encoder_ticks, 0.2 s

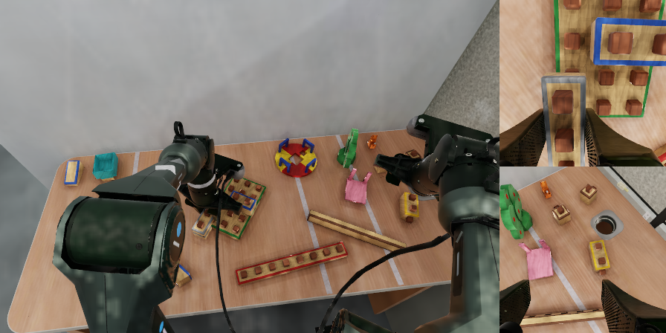R joints -32 66 -51 -4 49 4, 242 -309 200, 44 -29 -85, -55 -84 0, 60. L joints -13 101 -58 -1 53 19, 295 94 53, -1 -2 -100, -50 -87 2, 31. Camera -31 33 657, 59 -6 -80, -10 -100 0
1682,2804,1462,2007,2606,2090,60,1906,3196,1390,2034,2653,2267,31

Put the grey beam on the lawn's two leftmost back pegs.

1682,2804,1462,2007,2606,2090,60,1894,3204,1396,2041,2629,2261,0
